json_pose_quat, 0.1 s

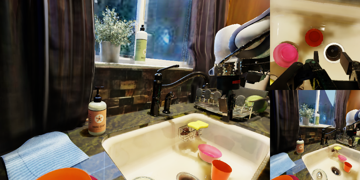R 343 8 319, -16 -7 -98, -18 98 -4, 44. Camera 107 596 509, 84 -51 -20, -51 -86 7
{"arm": {"position": [0.343, 0.008, 0.319], "rotation": [0.083, 0.091, -0.992, 0.027], "gripper": 0.044}}

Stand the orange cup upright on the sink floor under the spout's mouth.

{"arm": {"position": [0.342, 0.010, 0.280], "rotation": [0.095, 0.127, -0.987, 0.039]}}
